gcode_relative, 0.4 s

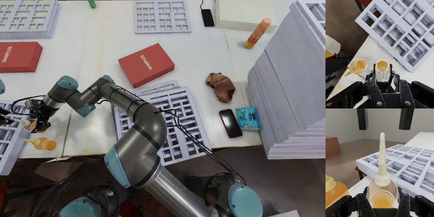R 368 616 78, -47 74 -48, 85 53 -1, 60. L 370 615 210, -1 0 -100, 84 54 -1, 44. Camera 133 19 804, 37 -6 -93, -7 -100 4

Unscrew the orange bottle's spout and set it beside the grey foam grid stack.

T1 G91 G1 X0.2 Y-0.7 Z-6.2 A0.0 B0.0 C0.0 S20.5
T2 G91 G1 X0.8 Y-3.2 Z-38.7 A0.0 B0.0 C0.0 S43.9
